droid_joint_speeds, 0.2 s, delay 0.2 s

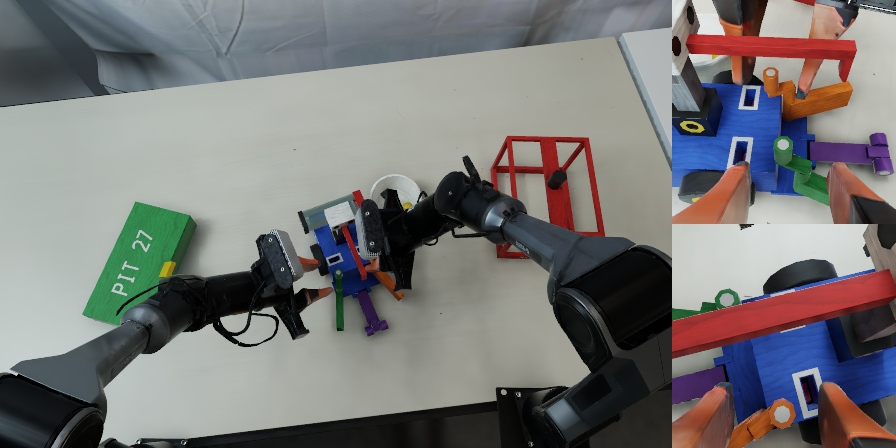R joints 21 103 -54 50 44 -103, 280 -65 81, 2 55 -83, 100 -3 0, 36. L joints -19 95 -33 78 -39 -44, 241 23 106, 22 -78 -59, -96 -28 0, 36. Camera 9 -5 867, 39 -1 -92, -12 -99 -4

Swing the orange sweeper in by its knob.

[0.00, 0.00, 0.00, 0.00, 0.00, 0.00, 0.74, 0.00, 0.00, 0.00, 0.00, 0.00, 0.00, 0.63]
